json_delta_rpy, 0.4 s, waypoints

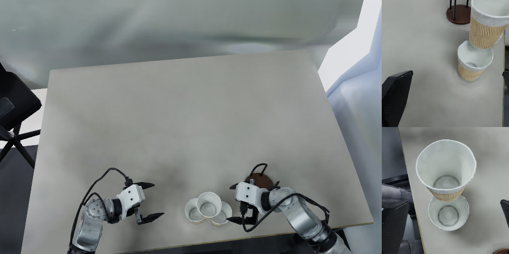R 268 -99 192, 20 74 -65, 97 -26 0, 80. L 300 112 187, 23 -84 -49, -96 -26 1, 81. Camera 71 17 1042, 47 -3 -88, -9 -100 -2

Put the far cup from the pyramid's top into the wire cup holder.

{"right": {"position": {"x": 8.5, "y": 61.6, "z": -24.8}, "rotation": {"roll": 0.4, "pitch": 0.3, "yaw": 1.6}, "grip": 1.00}, "left": {"position": {"x": 0.2, "y": 0.0, "z": 0.2}, "grip": 1.00}}
